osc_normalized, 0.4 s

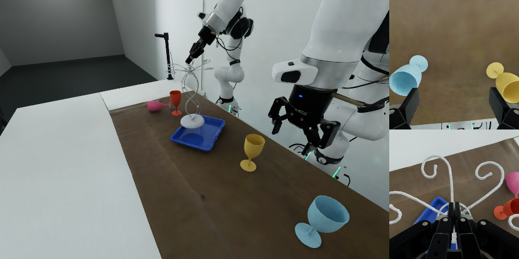R 521 -157 434, 61 -23 -76, -33 -94 2, 5. L 552 423 336, -2 -3 -100, -9 -100 3, 88. Camera 936 569 616, -43 -69 -58, -85 53 -1

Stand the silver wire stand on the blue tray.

[-0.122, 0.166, -0.066, -0.003, 0.001, 0.199, 1.00, 0.000, 0.000, 0.000, 0.000, 0.000, 0.000, -1.00]
